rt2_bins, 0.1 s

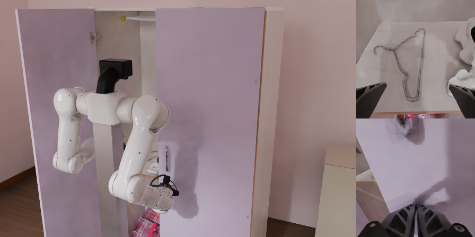R 314 -77 83, 88 42 -21, 38 -90 -22, 0. L 501 285 142, 85 0 -53, -1 -100 0, 77. Camera -1102 -877 944, 85 44 -29, 46 -89 0

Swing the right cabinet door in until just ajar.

0 139 133 129 125 125 130 255 128 128 128 128 128 128 1
